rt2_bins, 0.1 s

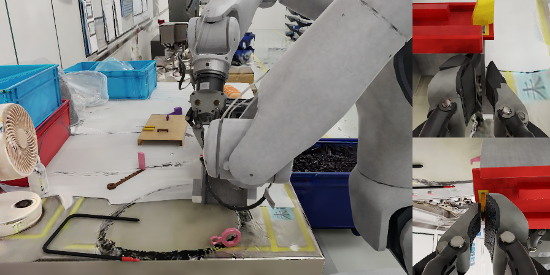R 436 132 111, 8 55 -83, -98 21 4, 3. L 356 194 80, -12 -81 -57, -99 15 0, 3. Camera 447 791 400, -2 -93 -38, -100 2 0

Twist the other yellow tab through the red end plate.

0 128 128 128 129 135 116 255 128 127 128 128 128 128 255
